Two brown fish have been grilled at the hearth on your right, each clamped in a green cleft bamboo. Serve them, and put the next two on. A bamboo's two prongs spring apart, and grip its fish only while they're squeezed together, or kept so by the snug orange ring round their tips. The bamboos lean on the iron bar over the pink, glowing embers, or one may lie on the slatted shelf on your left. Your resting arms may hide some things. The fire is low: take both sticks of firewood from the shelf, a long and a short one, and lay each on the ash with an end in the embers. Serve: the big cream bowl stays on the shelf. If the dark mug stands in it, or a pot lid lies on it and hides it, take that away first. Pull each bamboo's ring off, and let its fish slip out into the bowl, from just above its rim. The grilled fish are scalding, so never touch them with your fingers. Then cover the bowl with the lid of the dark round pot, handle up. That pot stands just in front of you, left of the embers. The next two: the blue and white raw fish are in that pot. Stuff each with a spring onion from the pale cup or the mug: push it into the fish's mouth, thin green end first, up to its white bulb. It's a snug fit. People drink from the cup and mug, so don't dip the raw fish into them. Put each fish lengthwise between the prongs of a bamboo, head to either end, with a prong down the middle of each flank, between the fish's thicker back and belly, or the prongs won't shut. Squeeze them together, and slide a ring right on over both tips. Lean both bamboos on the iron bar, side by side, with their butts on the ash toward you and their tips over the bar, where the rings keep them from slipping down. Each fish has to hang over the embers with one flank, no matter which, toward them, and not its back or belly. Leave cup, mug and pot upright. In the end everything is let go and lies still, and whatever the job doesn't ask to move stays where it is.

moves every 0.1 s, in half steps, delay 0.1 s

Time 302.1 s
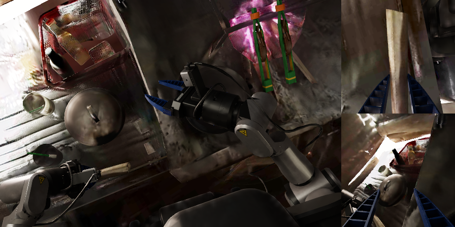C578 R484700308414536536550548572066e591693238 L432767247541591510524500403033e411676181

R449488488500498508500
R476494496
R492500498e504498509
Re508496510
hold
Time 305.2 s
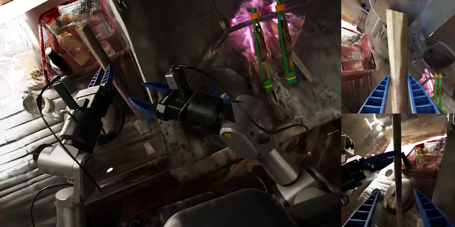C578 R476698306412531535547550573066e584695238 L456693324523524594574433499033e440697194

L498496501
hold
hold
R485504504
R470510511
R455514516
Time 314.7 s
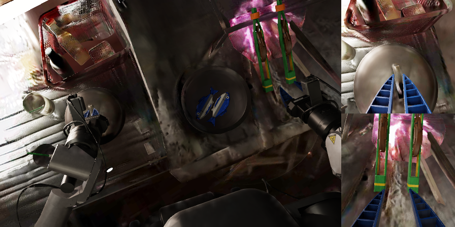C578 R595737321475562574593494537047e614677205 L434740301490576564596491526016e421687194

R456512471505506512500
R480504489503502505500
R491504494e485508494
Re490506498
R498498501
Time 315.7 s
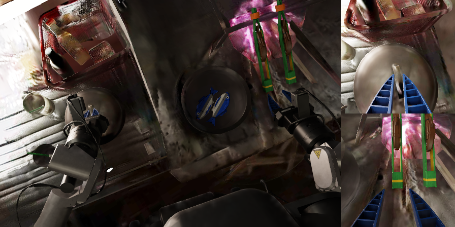C578 R588739316473558577595500533047e606681197 L434740301490576564596491526016e421687194

R498508510 L500486500
R493516519 L500470500
R489524530 L513438505506506501490
R485528536 L525414508514512501490
R483530537502500500500 L543396510520518501490
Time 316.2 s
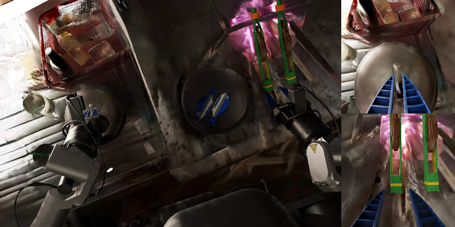C578 R587742320474558577595500532047e605684201 L436733301492575565597490523015e419685194

R482530539 L551388508524522502490
R484528531 L560384508526526502490
R488522526 L562386509524528502490e492492498
R493512513501500502460 L576396510522532503490e497494514
R497504503501500502460 L587402513520536503490
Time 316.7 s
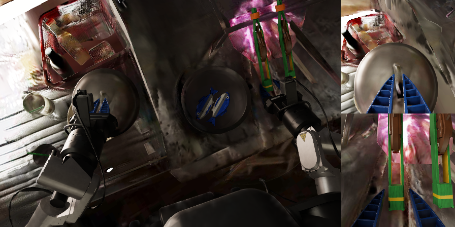C578 R584748328474557578595500532040e602688209 L452705302509561579599489498015e415681194

R500504498500500500466 L604428513514544503490
R500504498498500500472 L614450513509548506490
R500504498498500500472 L620480513500550508490e514492578
R499504498498500500472 L624498514496552509490e528494589
R499504498 L624514514491550510490
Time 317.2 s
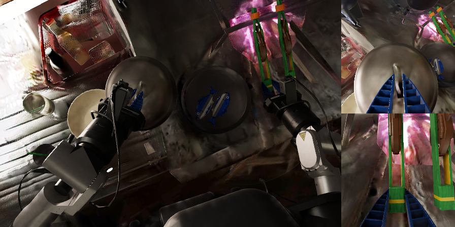C578 R584748329474557578595500532028e602688209 L482694304539558571589494456015e416677208

R499504498e508496500 L622522513489550512490
R500504498e508494500 L624526514489550512490
R501504496 L624524514489550512490
R501504496 L622526513489550512490
R501502496 L622524513489550510490e600468590
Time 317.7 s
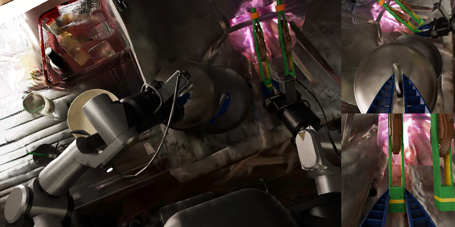C578 R583748329473557578595500532028e603688210 L514701306559570540560495420015e429672233

R501502496 L612524513489546510490
L602522510491540510490
L564528509494524507490
L532534506498512501490
L507536504e503494505
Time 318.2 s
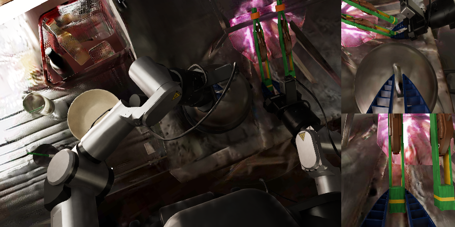C578 R584748329474557578595500532028e603687210 L537709308563576513531491405015e451664249

L504528501e495494503
L495516503
L497502503
hold
hold
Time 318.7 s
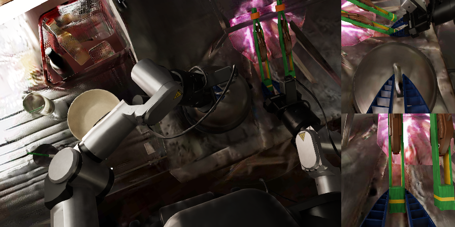C578 R584748329474557578595500532028e603687209 L538714308563576512530491405014e451664249

R500486498 L500500502502500500528
R501468496 L500500502502500500528
R505434481 L500500500500500500521
R504408466503500503490
R470394470501494513490 Le493486504
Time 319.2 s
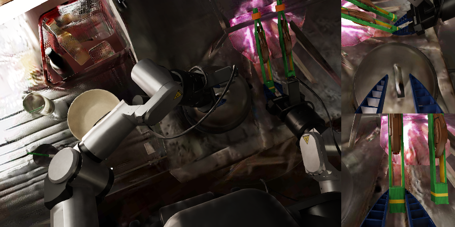C578 R584741324473558577595501532028e604686206 L538714308563576513530491405040e451664249

R436386483499488520490 Le492484506
R417380492501484521490 L492484500
R415384494499484522490 L488468497
R405392493496482524490 L464448497497494489500
R398396496496480526490 L440438494493488480500
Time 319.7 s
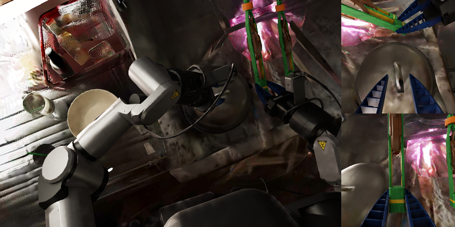C578 R566716318454556569589521541028e609681205 L536709308564576513530490405040e447662248

R385412491493480527490e498520561 L411460495484478463506
R379424491491478527490e485526569 L401480491480474448506
R365442488487476530490 L389494492476470445506
R364456486485476529490 L393490493476470445500
R362472483482476531490 L392488496476468445500
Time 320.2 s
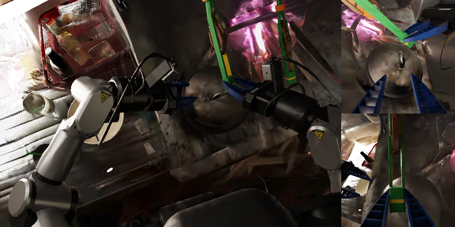C578 R536700314430549552571548551028e608686220 L512700306586548518539463416048e429672233

R360478483480476530490 L390490496476468445500
R358482482478476530490 L390490496476468445500
R358480482480474530490 L389490498476470445500
R359482480480474530490 L389490498476470447500
R361482481480476532490e415520554 L391488500476468445500
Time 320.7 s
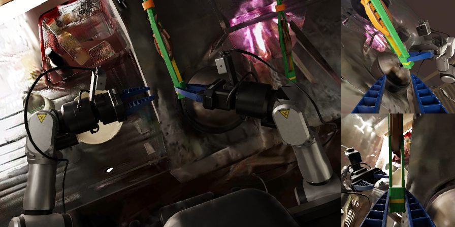C578 R501698308410536525544574551028e595692237 L484697304593508537531429437048e424682214

R361480481478476532490 L391488498476470445500
R360482483478476530490 L391488500476470445500
R372482484481480526490 L395488501478470447500
R386482485482482524490e436488550 L401490501479472452500
R420484491488486518490e464484547 L428492501486480466500
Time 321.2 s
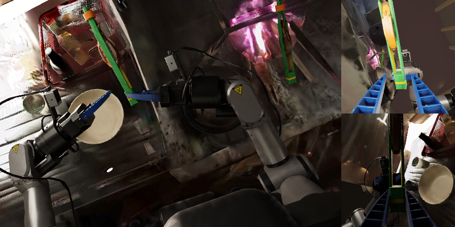C578 R468695302401515501514591540028e574694248 L456694303576476561505409458048e425688204

R447492497493490511490 L452494503492486475500
R475492502499496506490 L478494505495494486500
R489490502 L492498506e492494500
R497488503 L498496508
R497488503 L500498508
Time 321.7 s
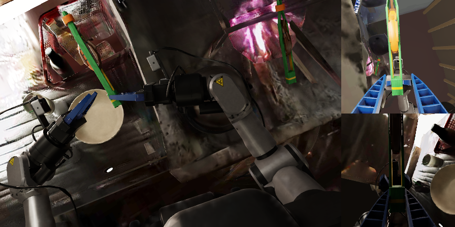C578 R459695301401508494506593536028e569692253 L447693303567470568495407463048e426689201

R497488503 L498496508
R497488503 L499496506
R497490503 L499498504
R498494501
hold
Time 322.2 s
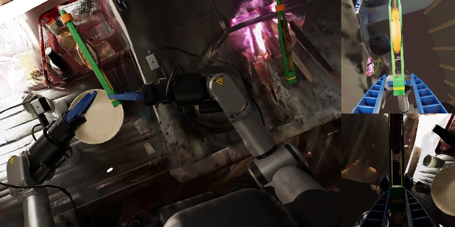C578 R458694301400508494505593536028e569692254 L447693303567470568495407464048e425689201

hold
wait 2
L510496511
L519490523
L531484532
L537482536
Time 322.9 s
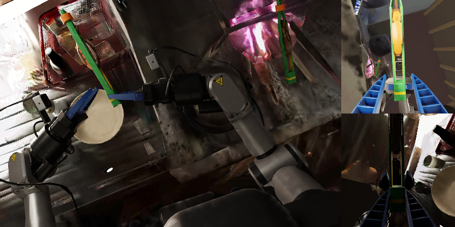C578 R458694301400508494505593536028e568692254 L449692307566470569495407464048e426689202

L535484533
L530486528
L517492514500500498460
L507496504500500498460
L502500500500500500466
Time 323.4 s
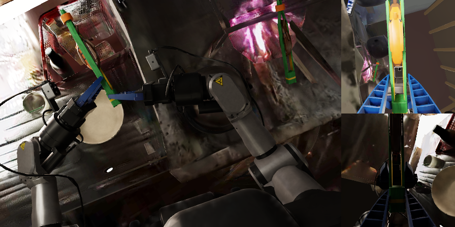C578 R458694301400508494505593536028e568692254 L455689313566470569495407464031e428689206

L502502499500500500473
L502500499500500500473
L502500499500500500473
hold
hold
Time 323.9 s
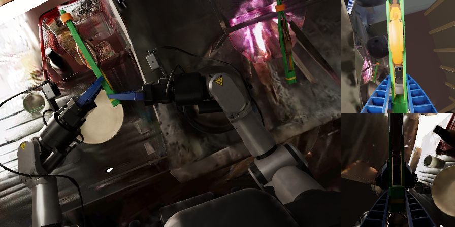C578 R458694301400508494505593536028e568692254 L455689313566470569495407464028e428689206

hold
hold
R500500500500500500522
R500500500500500500521
R500500500500500500518
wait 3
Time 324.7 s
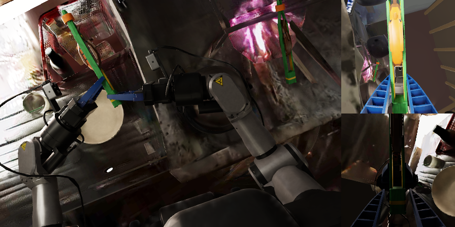C578 R458694301400508494505593536048e569692253 L455689313566470569495407464028e428689206

hold
R516500502
R533498502
R559486502508502500500 L497504497504500507490
R576472500516502502500e574496491 L493508494509498514490
R567450496538504505500e573496487 L486514490517498531490
R548442489557506503500 L483518486525498543490
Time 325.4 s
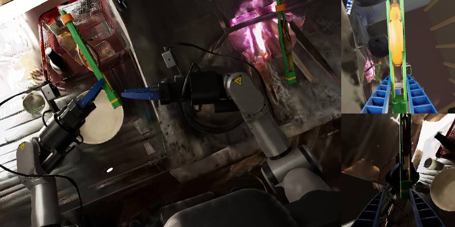C578 R470687301400505496503589546048e578692252 L455690312568472567503409459028e427689206

R537458484560506506500 L479520485527496550490
R536486486560506508500 L479522483528494554490
R536502486556506507500 L480522479530496555490
R536500486556506507500 L480524479530496555490
R534502488554504507500 L480524479530496555490
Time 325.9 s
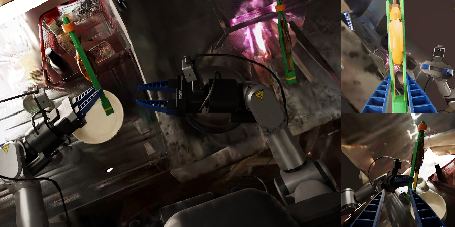C578 R479680298400499502501550587048e585694243 L451696307576489565543434438028e422685204

R531504489550504506500 L478524480530496555490
R524504494534504504500e520500478 L478526480530496555490
R518502494522504503500e522496487 L478524478530496555490
R508506494510500500500 L478524478529494552490
R503506497 L478524478530494553490
